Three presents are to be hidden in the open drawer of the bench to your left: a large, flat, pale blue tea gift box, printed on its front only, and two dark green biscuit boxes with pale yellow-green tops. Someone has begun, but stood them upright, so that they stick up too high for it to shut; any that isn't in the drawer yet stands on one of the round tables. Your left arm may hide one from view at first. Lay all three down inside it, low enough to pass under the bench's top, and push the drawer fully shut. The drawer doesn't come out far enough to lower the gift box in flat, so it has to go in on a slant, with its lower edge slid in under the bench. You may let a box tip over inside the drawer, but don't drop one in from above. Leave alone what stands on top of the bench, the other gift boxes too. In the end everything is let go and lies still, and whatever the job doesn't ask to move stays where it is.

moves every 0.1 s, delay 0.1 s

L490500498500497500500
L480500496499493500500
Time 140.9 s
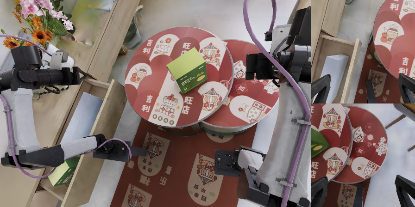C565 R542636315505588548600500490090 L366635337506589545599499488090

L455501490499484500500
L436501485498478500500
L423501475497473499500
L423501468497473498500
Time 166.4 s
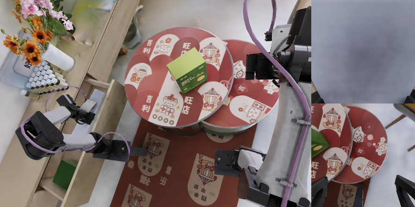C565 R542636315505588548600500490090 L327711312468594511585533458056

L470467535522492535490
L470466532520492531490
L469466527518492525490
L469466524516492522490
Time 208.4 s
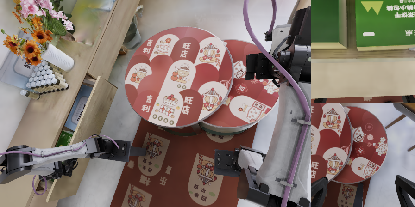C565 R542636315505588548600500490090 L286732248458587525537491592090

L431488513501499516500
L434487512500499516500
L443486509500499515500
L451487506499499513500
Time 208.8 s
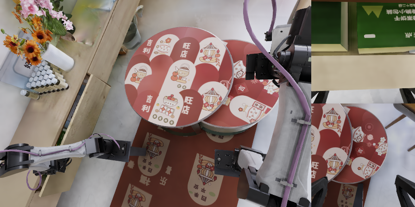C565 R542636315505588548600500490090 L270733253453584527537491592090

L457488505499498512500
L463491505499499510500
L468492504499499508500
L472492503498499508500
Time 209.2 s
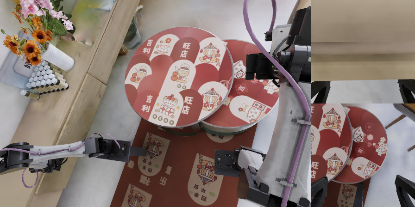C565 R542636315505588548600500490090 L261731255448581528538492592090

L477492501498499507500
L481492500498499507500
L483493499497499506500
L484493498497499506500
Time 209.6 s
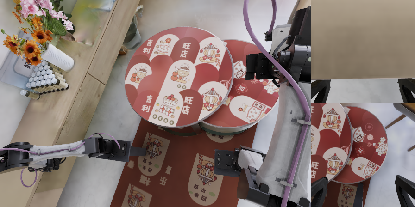C565 R542636315505588548600500490090 L259731256447580528537492592090

L484493498497499506500
L484493499497499506500
L485493498497499506500
L486493498498499506500
L487493497498500506500
L488493498498500506500
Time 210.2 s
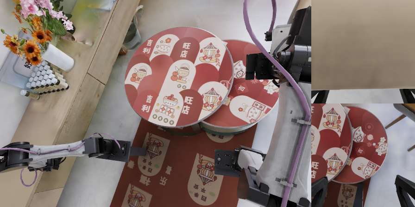C565 R542636315505588548600500490090 L258731256447580527537493593090

L488492498498500506500
L488492498499500506500
L488492498499500505500
L488492498499500505500
L488492498499500505500
L488492498499500505500
L488492498499500505500
L495488495499500505500
L501483492499500505500
L515475487498500504500
L528467482498500503500
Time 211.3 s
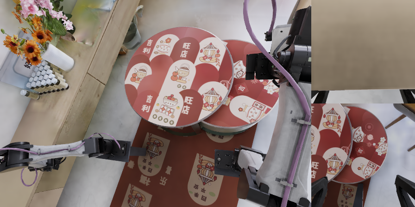C565 R542636315505588548600500490090 L258731256446579527537494593090

L540464480
L549472480500500496500
L549487488501502492500
L546497496503503490500
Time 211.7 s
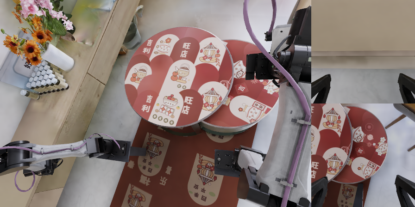C565 R542636315505588548600500490090 L262717249437575522535502594090

L539505503504503489500
L534509505504503489500
L530510506504502490500
L528509505504502491500
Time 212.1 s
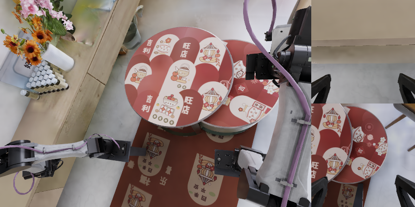C565 R542636315505588548600500490090 L266715248439576522536502593090

L527508505504502491500
L527508505504502491500
L523508505504501492500
L517506504503501494500
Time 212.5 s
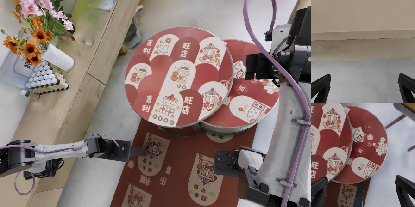C565 R542636315505588548600500490090 L269716248441578523537500593090

L511505503502501495500
L507503502501500497500
L503501501
hold
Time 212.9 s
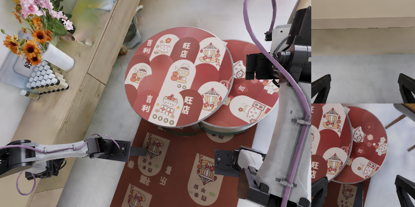C565 R542636315505588548600500490090 L273718249445580526538496592090

hold
hold
hold
hold
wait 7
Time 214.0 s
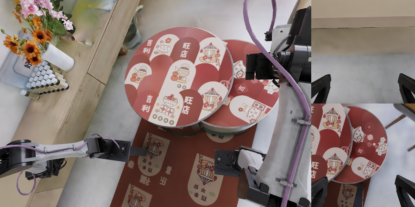C565 R542636315505588548600500490090 L273718249445580526538496593090

hold
hold
hold
hold
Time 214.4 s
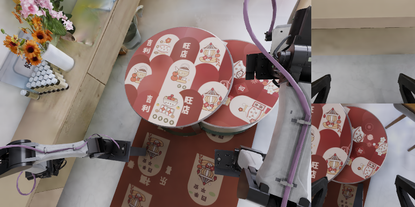C565 R542636315505588548600500490090 L273717249445580526538496593090

done
